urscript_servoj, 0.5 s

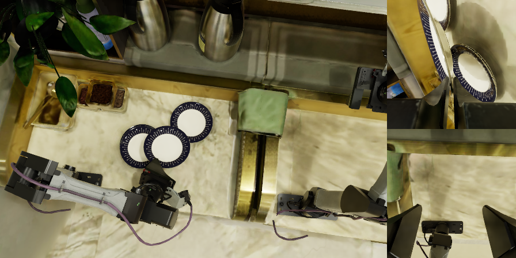R joints -12 86 111 -88 -6 -10, 276 -448 299, 46 1 -89, -1 -100 -1, 87. L joints -102 95 57 -42 -52 12, 81 110 98, 75 -26 -61, -57 20 -79, 6. Camera -42 -21 1087, 24 3 -97, 11 -99 0
servoj([-0.2141, 1.5064, 1.9321, -1.5315, -0.1040, -0.1789]) # right
rq_move(0) # right
servoj([-1.7734, 1.6587, 0.9968, -0.7407, -0.9070, 0.2166]) # left
rq_move(238) # left

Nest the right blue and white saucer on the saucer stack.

servoj([-1.7902, 1.5462, 0.9286, -0.9913, -0.8937, -0.0403]) # left
rq_move(255) # left
